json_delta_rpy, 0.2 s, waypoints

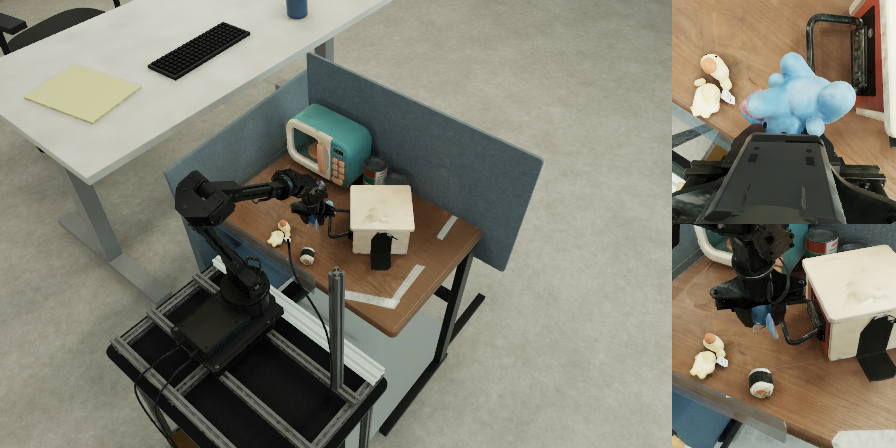R 222 7 121, 18 15 -97, 57 -82 -2, 22. Camera -397 -598 1041, 51 45 -73, 65 -76 0

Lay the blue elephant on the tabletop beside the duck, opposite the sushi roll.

{"arm": {"position": {"x": -11.0, "y": 52.3, "z": -5.1}, "rotation": {"roll": -0.2, "pitch": -0.9, "yaw": 1.1}, "grip": 0.31}}
